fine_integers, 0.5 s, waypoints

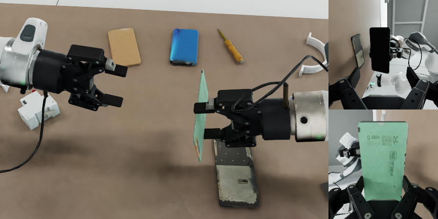R 444 -35 130, 6 97 -23, -2 -23 -97, 79. L 482 107 170, -7 -98 -17, -2 -17 98, 87. Camera 9 4 717, 62 4 -79, 7 -100 1
44437,-3516,13027,-18048,539,-391,7855,48223,10678,17015,17431,-745,-482,8727

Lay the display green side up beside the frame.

42645,-8765,12402,-21348,108,-367,6795,46371,17142,20487,20326,-699,-501,8760
